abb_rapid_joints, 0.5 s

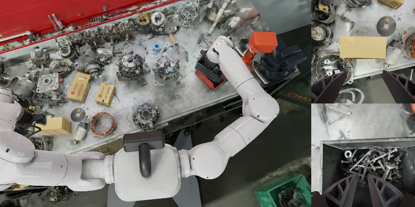R joints 5 -30 -10 -80 164 23 -72, 530 -371 141, 29 -10 -95, -69 -72 -13, 17. L joints 92 67 -46 -107 -112 42 -41, 236 495 233, 0 0 -100, 3 -100 0, 70. Camera -48 -31 1150, 35 -2 -94, -9 -100 -1
T_ROB_R: MoveAbsJ [5.4,-30.0,-9.9,-79.7,164.2,22.5,-71.6], vmax, fine, tool0;
T_ROB_R: g_MoveTo 16.7;
T_ROB_L: MoveAbsJ [92.3,67.5,-46.3,-107.3,-111.6,42.1,-40.5], vmax, fine, tool0;
T_ROB_L: g_MoveTo 70.3;

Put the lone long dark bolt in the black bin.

T_ROB_R: MoveAbsJ [13.0,-27.6,-6.8,-90.7,165.3,34.9,-74.9], vmax, fine, tool0;
T_ROB_R: g_MoveTo 17.6;
T_ROB_L: g_MoveTo 70.6;
